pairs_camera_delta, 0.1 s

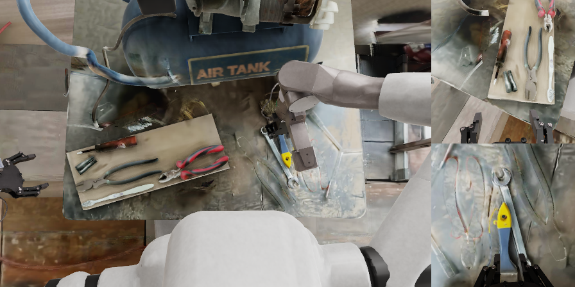R 169 -21 1072, 3 35 94, -98 20 -4, 26. L -421 67 980, 63 -19 75, 47 87 -16, 70. Camera 1100, 0 -18 -98

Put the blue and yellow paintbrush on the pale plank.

R: position x=+3 y=-3 z=+4 rotation rx=+0.0 ry=+0.0 rz=-1.0 grip=+1 | L: position x=+0 y=+0 z=+0 grip=+1
